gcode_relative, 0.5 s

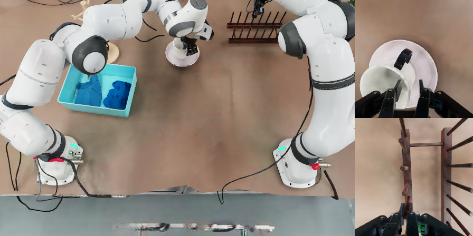R 722 -398 124, 0 0 -100, -100 1 0, 8. L 522 -39 75, 13 8 -99, -86 -48 -16, 36. Camera -282 10 1094, 39 0 -92, 1 -100 1

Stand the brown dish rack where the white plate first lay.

T1 G91 G1 X-46.7 Y-14.1 Z2.0 A-0.1 B-0.1 C-1.6 S0.0
T2 G91 G1 X-7.1 Y-2.2 Z47.3 A0.0 B0.0 C0.0 S36.1
